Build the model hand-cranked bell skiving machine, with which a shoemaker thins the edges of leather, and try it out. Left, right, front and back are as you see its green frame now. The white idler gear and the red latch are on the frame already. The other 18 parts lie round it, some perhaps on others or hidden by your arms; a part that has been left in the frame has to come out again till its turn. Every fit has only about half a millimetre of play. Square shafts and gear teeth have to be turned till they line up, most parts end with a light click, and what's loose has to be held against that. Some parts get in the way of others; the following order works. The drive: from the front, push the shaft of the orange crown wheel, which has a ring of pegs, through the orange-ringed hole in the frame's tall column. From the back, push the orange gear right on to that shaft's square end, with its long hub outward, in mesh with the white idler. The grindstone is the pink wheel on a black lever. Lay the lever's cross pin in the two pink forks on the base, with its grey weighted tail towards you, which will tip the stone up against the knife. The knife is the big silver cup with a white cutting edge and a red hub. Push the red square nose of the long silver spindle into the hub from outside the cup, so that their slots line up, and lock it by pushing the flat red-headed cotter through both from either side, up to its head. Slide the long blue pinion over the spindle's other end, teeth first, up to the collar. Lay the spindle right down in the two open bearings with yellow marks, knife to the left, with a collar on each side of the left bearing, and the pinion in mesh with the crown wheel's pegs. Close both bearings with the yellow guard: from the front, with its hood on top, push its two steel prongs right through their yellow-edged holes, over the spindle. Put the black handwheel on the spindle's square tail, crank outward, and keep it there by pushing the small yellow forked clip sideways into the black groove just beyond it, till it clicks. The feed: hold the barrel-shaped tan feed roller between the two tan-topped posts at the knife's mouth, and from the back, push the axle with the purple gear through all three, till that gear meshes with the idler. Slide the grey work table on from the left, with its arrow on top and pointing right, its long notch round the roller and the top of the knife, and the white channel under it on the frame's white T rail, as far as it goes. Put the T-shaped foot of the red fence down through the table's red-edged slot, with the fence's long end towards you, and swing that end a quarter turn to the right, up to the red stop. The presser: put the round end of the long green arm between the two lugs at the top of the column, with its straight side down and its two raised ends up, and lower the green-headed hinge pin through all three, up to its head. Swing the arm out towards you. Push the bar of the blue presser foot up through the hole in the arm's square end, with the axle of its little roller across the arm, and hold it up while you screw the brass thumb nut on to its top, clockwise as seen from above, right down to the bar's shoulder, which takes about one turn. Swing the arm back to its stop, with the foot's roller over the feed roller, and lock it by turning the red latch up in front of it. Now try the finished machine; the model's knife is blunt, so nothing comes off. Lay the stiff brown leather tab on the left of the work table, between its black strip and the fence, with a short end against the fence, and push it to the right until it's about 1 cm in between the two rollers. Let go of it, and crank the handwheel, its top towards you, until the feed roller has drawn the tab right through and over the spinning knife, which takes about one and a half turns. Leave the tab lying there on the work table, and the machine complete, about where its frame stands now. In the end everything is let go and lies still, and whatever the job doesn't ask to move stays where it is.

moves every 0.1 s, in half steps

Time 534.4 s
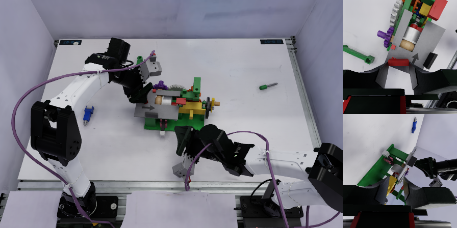C561 R500706347424550542449414511039 L472703385558579518532498405056

L507500508498446499490
L507500508498446499490
L505500507498446499490
L505500507498446499490
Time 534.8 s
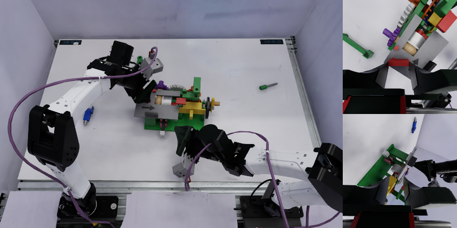C561 R500706347424550542449414511039 L473703386553580530551498414056

L504500509499446497490
L504500509499446497490
L501500510499446497490
L501500510499444497490
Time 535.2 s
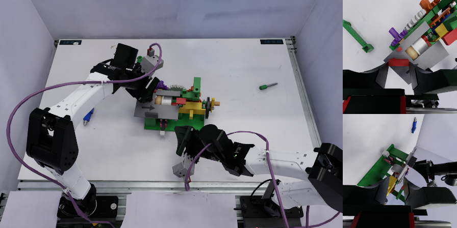C561 R500706347424550542449414511039 L474703387545580540568498427056

L501500510502444497490
L500500509502444497490
L500500509502446497490
L500500509502446497490
